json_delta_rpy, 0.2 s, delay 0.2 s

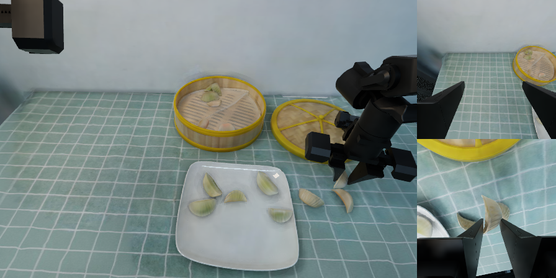R 322 -251 68, -1 1 -100, -28 -96 0, 22. L 353 295 336, 75 0 -66, -1 -100 -1, 86. Camera 8 39 495, 71 -2 -71, -1 -100 2

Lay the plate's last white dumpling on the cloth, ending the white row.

{"right": {"position": {"x": -12.2, "y": -29.9, "z": -8.9}, "rotation": {"roll": 0.0, "pitch": -0.3, "yaw": -6.9}, "grip": 0.19}}
